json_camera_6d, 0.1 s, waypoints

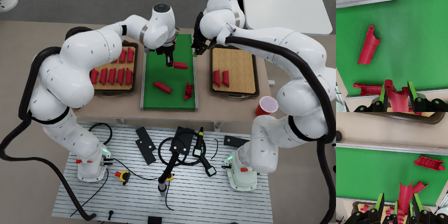R 135 -316 1079, -26 42 87, 9 91 -41, 57. L 18 -263 1130, 16 42 89, 1 -90 43, 40. Camera 1085, 1 -42 -91
{"right": {"position": [0.135, -0.316, 1.079], "rotation": [0.961, 0.030, 0.275, 0.089, 0.908, -0.409], "gripper": 0.057}, "left": {"position": [0.018, -0.263, 1.130], "rotation": [-0.988, 0.059, 0.144, 0.008, -0.903, 0.429], "gripper": 0.040}}

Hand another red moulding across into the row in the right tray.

{"right": {"position": [0.118, -0.325, 1.066], "rotation": [0.960, 0.158, 0.231, -0.046, 0.903, -0.428], "gripper": 0.057}, "left": {"position": [0.038, -0.303, 1.123], "rotation": [-0.970, 0.067, 0.232, 0.039, -0.905, 0.424], "gripper": 0.000}}
